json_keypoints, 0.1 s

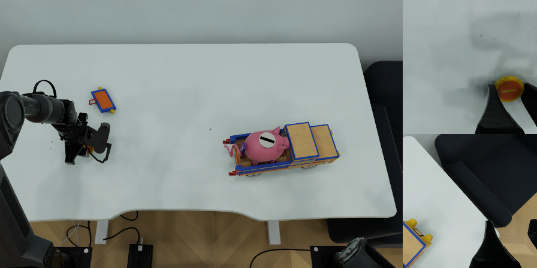R 191 -486 274, 43 -40 -81, -64 -76 3, 43. L 322 331 13, -1 0 -100, -99 11 1, 33. Camera -3 6 854, 40 -1 -92, 0 -100 1
{"right": {"points": [139.4, -438.1, 371.7, 211.4, -461.8, 273.5, 171.1, -509.6, 275.4]}, "left": {"points": [323.1, 330.4, 132.9, 295.8, 333.5, 13.1, 348.9, 327.8, 12.7]}}

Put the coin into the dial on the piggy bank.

{"right": {"points": [139.5, -438.3, 371.5, 211.6, -461.7, 273.4, 171.2, -509.8, 275.3]}, "left": {"points": [338.1, 322.4, 169.2, 333.0, 326.4, 48.9, 352.5, 322.2, 49.6]}}
